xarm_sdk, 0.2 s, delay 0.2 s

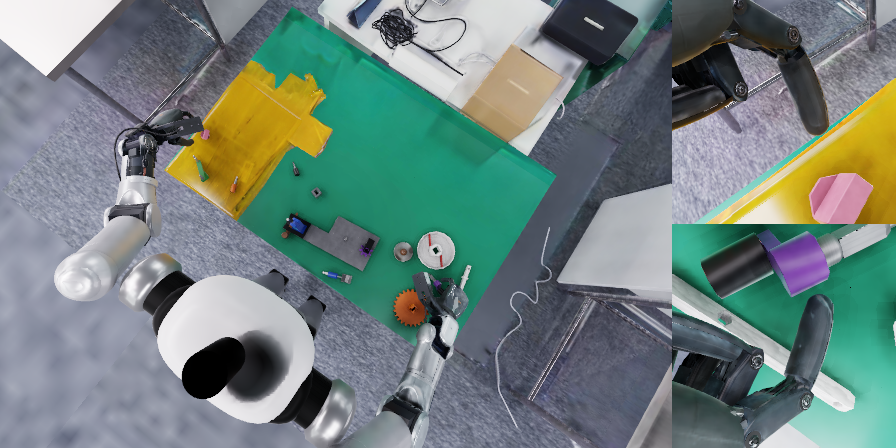R 449 -385 34, 19 22 -96, 92 -38 10, 34, tips 78 129 63, 55 134 144, 33 96 74, 11 104 76, -12 113 68. L 371 594 81, 22 -31 -92, -90 -42 -8, 54, tips 54 -120 102, 2 -148 153, -10 -96 73, -31 -98 75, -50 -97 68. Camera 291 -68 1117, 11 7 -99, 59 -80 1
right.set_servo_cartesian([448.6, -384.9, 33.7, 174.2, -16.2, 69.3])
right.set_gripper_position(281)
right.move_thumb(78.0, 128.5, 63.4)
right.move_index(55.3, 133.8, 144.4)
right.move_middle(32.8, 95.6, 73.8)
right.move_ring(10.8, 104.2, 76.1)
right.move_little(-11.5, 113.4, 67.5)
left.set_servo_cartesian([371.2, 593.8, 81.1, -175.2, -22.0, -66.9])
left.set_gripper_position(471)
left.move_thumb(53.9, -119.8, 102.1)
left.move_index(1.8, -147.8, 152.6)
left.move_middle(-10.2, -96.0, 73.3)
left.move_ring(-30.9, -97.5, 74.8)
left.move_little(-50.0, -97.1, 68.3)

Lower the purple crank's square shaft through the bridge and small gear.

right.set_servo_cartesian([450.0, -386.3, 29.8, 173.9, -16.4, 69.5])
right.set_gripper_position(89)
right.move_thumb(70.2, 131.1, 57.6)
right.move_index(53.9, 125.8, 141.0)
left.set_servo_cartesian([371.0, 593.8, 81.0, -175.2, -22.0, -66.9])
left.set_gripper_position(505)
left.move_index(1.9, -147.1, 152.4)
